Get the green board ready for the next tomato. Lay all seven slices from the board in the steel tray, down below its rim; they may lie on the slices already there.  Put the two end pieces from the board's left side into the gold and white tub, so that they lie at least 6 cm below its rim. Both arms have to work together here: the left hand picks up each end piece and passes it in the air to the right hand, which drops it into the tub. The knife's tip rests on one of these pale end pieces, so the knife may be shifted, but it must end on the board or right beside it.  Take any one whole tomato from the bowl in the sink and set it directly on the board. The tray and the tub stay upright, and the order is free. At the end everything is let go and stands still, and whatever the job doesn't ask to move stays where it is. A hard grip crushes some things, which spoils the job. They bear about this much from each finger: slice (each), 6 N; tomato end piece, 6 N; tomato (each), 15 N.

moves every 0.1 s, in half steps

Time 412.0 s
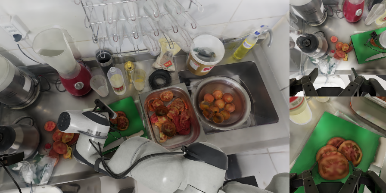C569 R456735305531593521573491432079e535626238 L384663257496597526599500516088e474579158

R528412505
R563400509
R595392512
R629396518
R648400522
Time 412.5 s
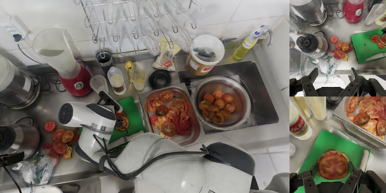C569 R467717308532593521572491432079e544610237 L384663257496597526599500516088e474579158

R663424522492500513500
R671444520484500524500
R679468521480500533500
R681480519475502536500
R678492515473504540500
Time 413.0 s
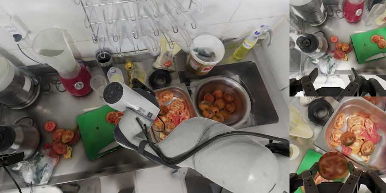C569 R499709314520597513574493433079e566588236 L384663257496597526599500516088e474579158

R668498513472506542500
R640522514479506537500
R611546515484506532500
R569576512492506521500
R534598512496506513500
